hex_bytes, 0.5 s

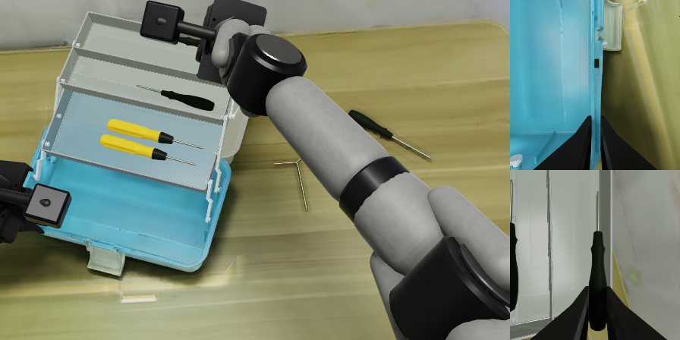R -53 716 476, -30 82 49, 23 -43 87, 13. L -290 808 256, 32 94 -9, -25 -1 -97, 7. Camera 879, 0 92 38, 100 0 0

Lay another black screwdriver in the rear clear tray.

7DE7C78BF7FC7FF7ECFFF800800800800800800FFF
